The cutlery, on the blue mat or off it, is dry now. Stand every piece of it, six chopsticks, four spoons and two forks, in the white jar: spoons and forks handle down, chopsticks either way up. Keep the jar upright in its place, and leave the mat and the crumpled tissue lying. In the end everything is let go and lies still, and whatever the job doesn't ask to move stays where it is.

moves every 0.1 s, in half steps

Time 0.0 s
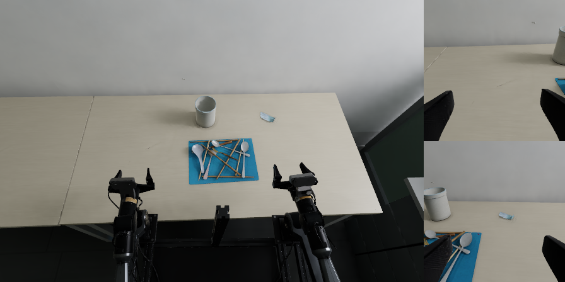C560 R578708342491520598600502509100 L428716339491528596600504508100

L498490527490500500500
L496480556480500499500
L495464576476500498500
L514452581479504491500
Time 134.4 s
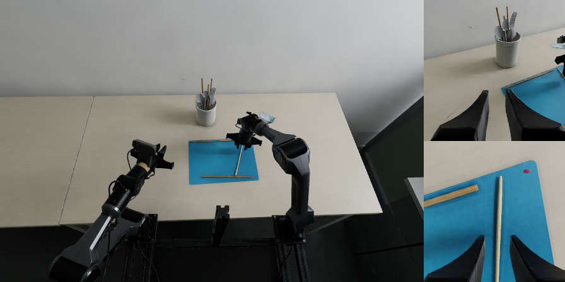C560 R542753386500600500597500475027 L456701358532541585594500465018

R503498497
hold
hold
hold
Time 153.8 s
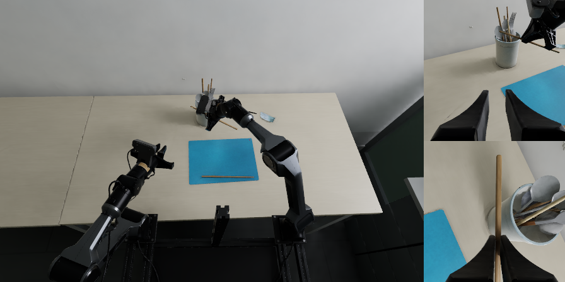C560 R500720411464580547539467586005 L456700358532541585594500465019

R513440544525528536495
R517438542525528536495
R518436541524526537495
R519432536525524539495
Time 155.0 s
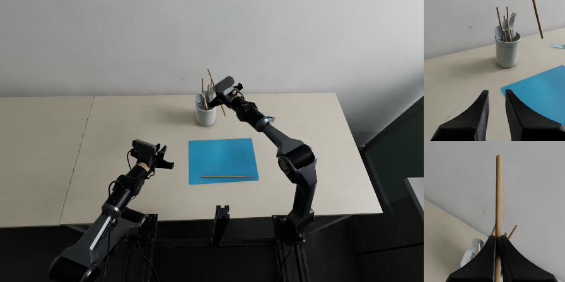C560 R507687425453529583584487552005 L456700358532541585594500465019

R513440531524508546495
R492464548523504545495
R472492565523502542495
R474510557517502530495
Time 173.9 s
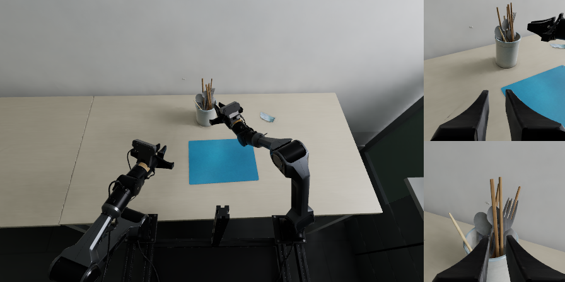C560 R511712419451515586587505549017 L456700358532541585594500465019

R533478444
R533478441
R522480461
R518482468
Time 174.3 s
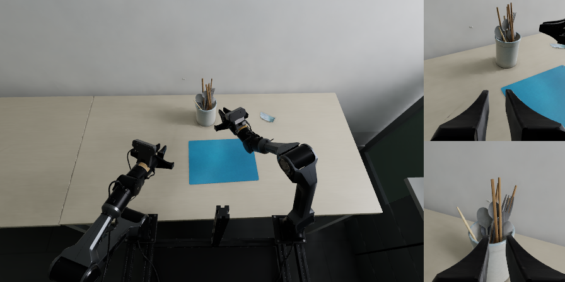C560 R515710411451514586587505549017 L456700358532541585594500465019

R517486470
R517486470
R516486474
R512486479
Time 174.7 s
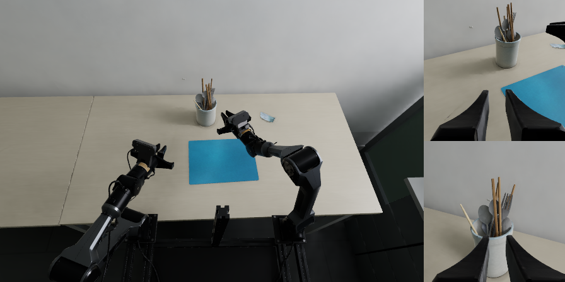C560 R518710407451514586587505549017 L456700358532541585594500465019

R512488482
R511488483
R511488483
R508488484
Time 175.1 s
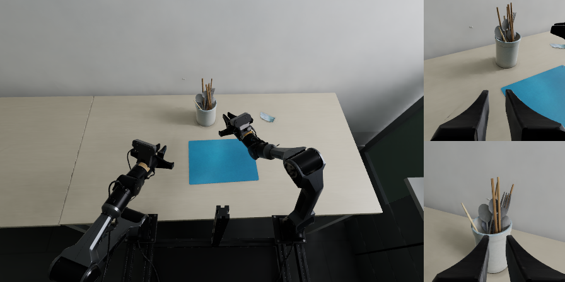C560 R520710404451514586587505549017 L456700358532541585594500465019

R506490487
R504490493
R501490496
R500488497
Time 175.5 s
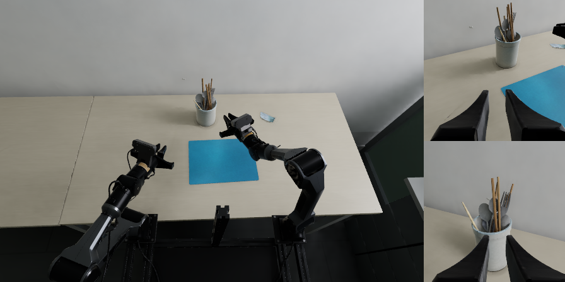C560 R520709403451514586587505549017 L456700358532541585594500465019

R500490497
R501490498
R498494499
R498496499
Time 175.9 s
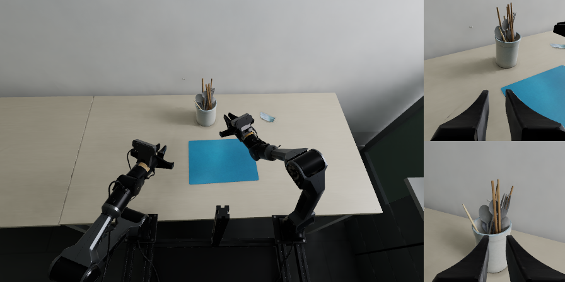C560 R521708403451513586587505549017 L456700358532541585594500465019

hold
hold
hold
hold
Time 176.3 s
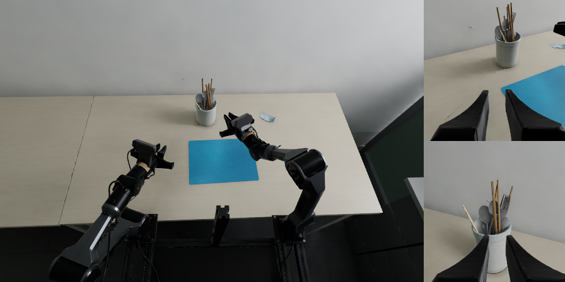C560 R521708403451513586587505549017 L456700358532541585594500465019

hold
hold
hold
hold
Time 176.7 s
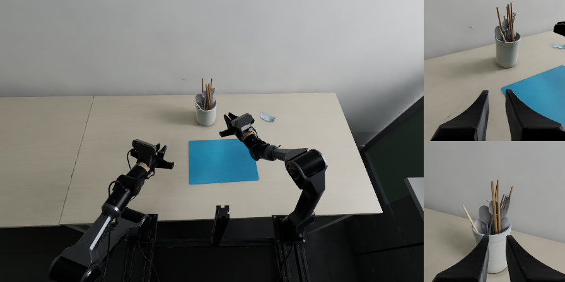C560 R521708403451513586587505549017 L456700358532541585594500465019

hold
hold
hold
hold
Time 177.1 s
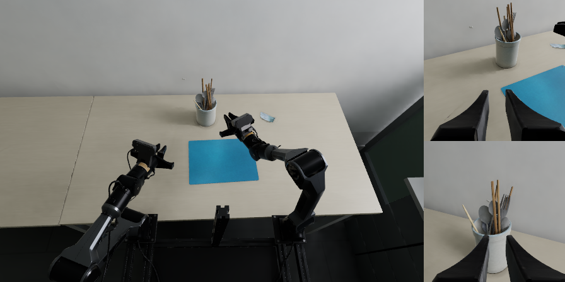C560 R521708403451513586587505549017 L456700358532541585594500465019

done
